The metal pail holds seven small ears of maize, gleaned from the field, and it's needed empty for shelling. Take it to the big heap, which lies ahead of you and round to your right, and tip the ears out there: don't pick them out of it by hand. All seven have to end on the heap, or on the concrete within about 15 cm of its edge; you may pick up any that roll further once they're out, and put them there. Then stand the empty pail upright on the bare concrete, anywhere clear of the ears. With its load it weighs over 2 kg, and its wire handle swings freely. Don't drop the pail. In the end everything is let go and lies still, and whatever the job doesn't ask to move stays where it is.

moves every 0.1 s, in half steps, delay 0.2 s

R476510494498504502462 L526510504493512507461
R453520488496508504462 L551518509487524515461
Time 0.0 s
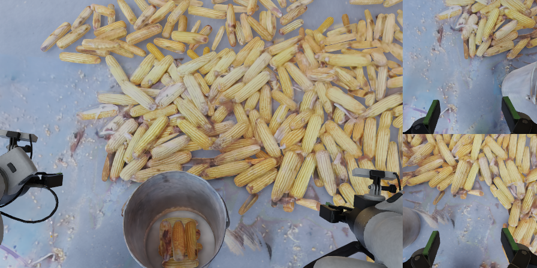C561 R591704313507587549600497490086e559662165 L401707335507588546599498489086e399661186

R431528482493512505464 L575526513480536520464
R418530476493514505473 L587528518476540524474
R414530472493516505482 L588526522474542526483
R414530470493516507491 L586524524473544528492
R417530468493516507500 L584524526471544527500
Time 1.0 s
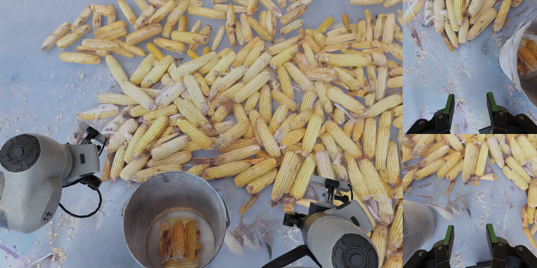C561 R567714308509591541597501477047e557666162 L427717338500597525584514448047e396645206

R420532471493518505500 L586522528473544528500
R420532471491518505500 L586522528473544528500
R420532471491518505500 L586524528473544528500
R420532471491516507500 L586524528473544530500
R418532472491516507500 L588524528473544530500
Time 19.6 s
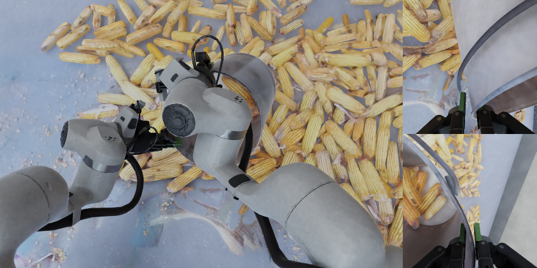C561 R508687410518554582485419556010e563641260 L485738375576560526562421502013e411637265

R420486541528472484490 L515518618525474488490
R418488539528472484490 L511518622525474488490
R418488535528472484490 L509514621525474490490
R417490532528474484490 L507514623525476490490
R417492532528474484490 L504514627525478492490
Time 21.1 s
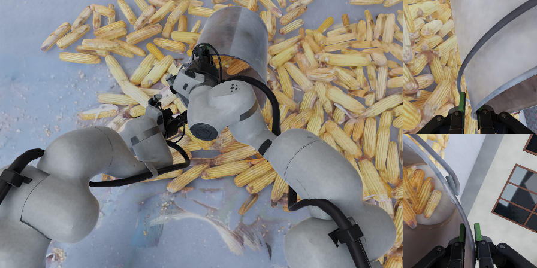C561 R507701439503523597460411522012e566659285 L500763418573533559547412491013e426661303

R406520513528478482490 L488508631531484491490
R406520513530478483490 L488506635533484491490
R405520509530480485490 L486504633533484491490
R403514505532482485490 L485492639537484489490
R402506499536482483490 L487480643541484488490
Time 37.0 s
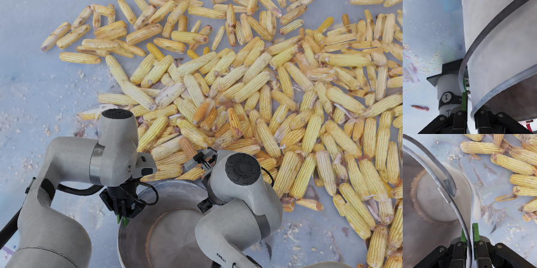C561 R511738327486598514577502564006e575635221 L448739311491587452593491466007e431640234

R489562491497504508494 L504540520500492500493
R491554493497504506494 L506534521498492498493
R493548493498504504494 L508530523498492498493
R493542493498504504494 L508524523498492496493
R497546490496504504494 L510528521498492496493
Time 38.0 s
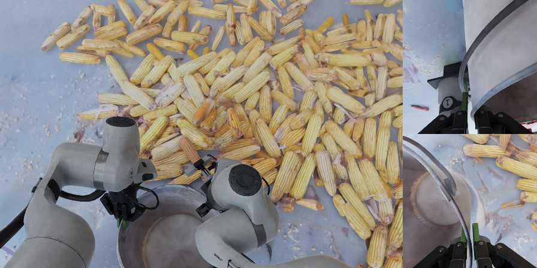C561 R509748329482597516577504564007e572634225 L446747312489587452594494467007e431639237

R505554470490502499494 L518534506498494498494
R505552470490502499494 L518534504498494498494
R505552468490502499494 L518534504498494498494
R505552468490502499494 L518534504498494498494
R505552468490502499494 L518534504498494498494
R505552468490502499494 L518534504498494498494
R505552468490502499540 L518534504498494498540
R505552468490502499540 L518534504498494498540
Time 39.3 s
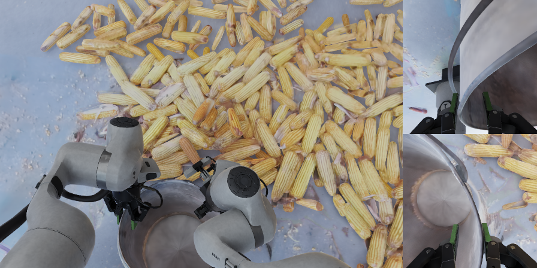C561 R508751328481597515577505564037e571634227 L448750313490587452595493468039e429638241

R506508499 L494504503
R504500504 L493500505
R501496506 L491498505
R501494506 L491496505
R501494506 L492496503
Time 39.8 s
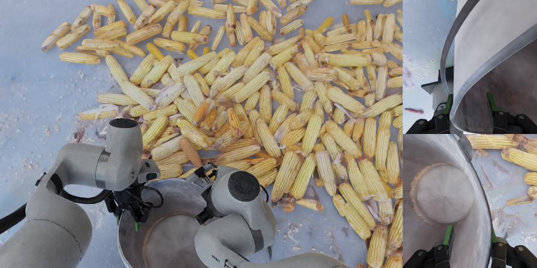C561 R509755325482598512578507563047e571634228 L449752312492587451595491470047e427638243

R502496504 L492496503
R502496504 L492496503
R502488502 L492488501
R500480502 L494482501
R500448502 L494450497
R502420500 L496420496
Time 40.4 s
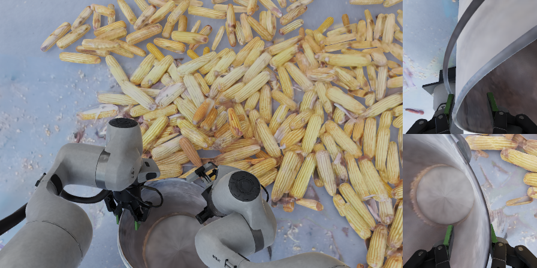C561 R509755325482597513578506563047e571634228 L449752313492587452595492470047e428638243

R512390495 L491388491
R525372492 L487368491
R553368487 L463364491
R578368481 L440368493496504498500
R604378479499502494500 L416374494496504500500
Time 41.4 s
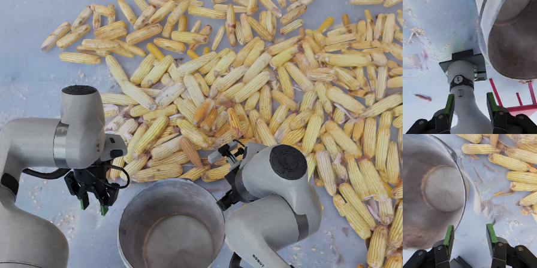C561 R522721325479597513578509562047e585638209 L433720315492588454596494471047e431641230

R518504496497498492500 L495486488492504499500e487494507
R518502496497498492500 L495486488492504499500
R516500499499500492500 L497488492494504499500
R512498501 L498492498
R506496503
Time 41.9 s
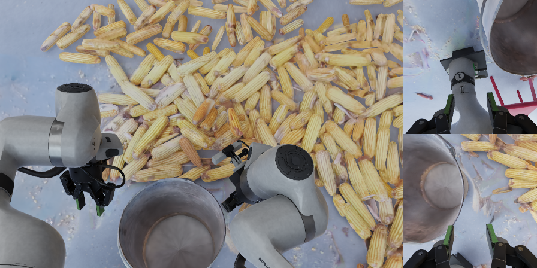C561 R525719323480597513577508563047e587639207 L431717314491588453595493470047e431641230

hold
hold
hold
hold
hold
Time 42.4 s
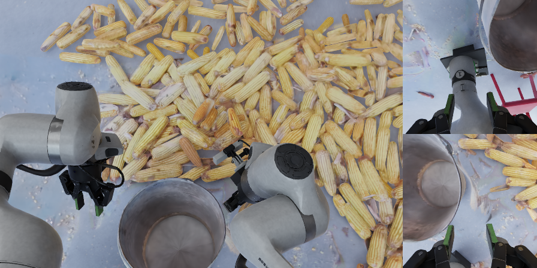C561 R526719323482597513577506563047e586639206 L430716314491587452595492469047e430640231

hold
hold
hold
hold
hold
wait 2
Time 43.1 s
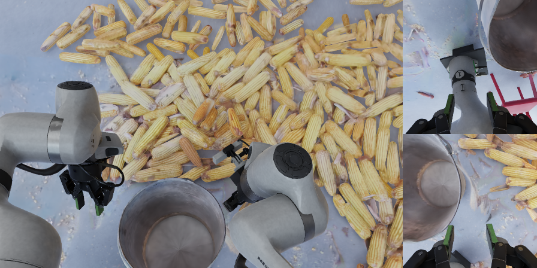C561 R526719324482598513577506563047e586639206 L431716314491587451595492469047e429640231

hold
hold
hold
hold
hold
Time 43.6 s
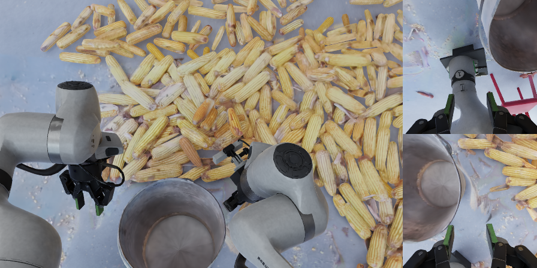C561 R526719324482598513578506563047e586639206 L431716314491587451595492469047e429640231

hold
hold
hold
hold
hold
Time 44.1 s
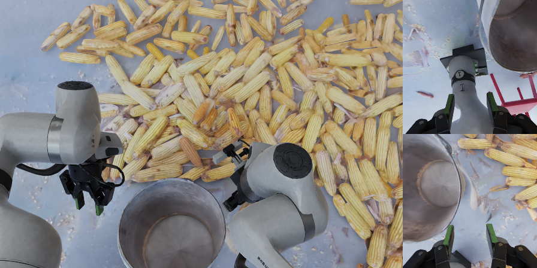C561 R526719324482598513578506563047e586639206 L431716314491587451595492469047e429640231

done
